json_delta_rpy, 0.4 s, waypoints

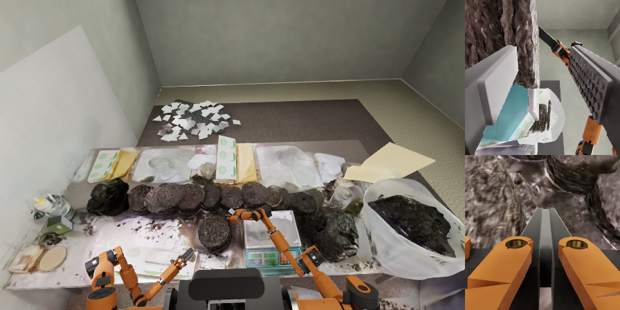R 568 29 209, 41 49 -77, 76 -65 -1, 0. L 356 238 213, 73 -68 0, 0 0 100, 41. Camera -60 -20 1447, 69 0 -73, -3 -100 -3

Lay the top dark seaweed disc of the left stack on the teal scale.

{"right": {"position": {"x": -3.0, "y": 3.4, "z": 0.8}, "rotation": {"roll": 0.3, "pitch": -0.5, "yaw": -0.1}}, "left": {"position": {"x": 0.0, "y": -0.1, "z": 0.0}, "grip": 0.59}}
